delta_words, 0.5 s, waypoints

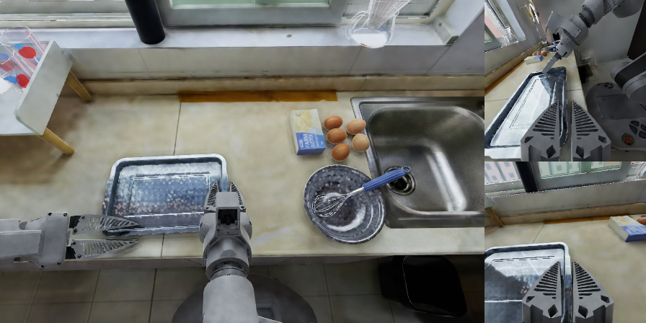R -45 540 204, -10 57 82, 99 10 5, 28. L -255 541 93, 82 54 17, 4 24 -97, 28. Base. Camera 560, 0 89 46, 100 0 0

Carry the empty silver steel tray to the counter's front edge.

R right 4 up 20 near 3 tipaway 1 open 1 L left 6 up 18 away 1 tipaway 1 open 1 B500500500
